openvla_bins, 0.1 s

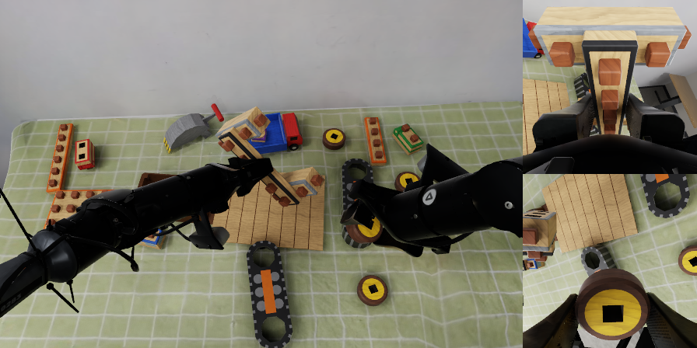R 144 72 528, -38 27 88, 83 52 20, 51. L -5 -7 585, 78 -29 56, 54 -13 -83, 31. Camera 711, -5 -54 -84

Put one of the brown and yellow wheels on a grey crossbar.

125 121 129 129 125 134 96 128 128 127 128 128 127 45
